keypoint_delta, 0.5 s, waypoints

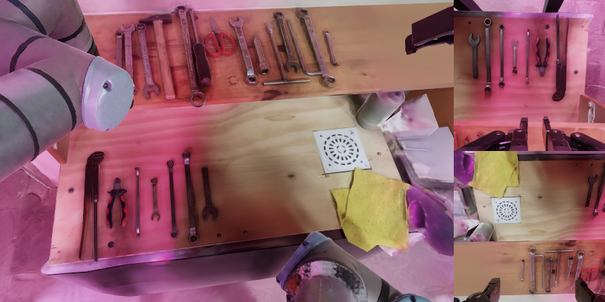R 327 319 353, -8 87 48, -99 -3 -12, 88. L -225 555 399, -1 100 9, -99 0 -13, 20. Camera 902, 6 88 46, 100 -7 0

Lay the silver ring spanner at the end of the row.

R500500500504500501496500499 L498501655500501477509501478
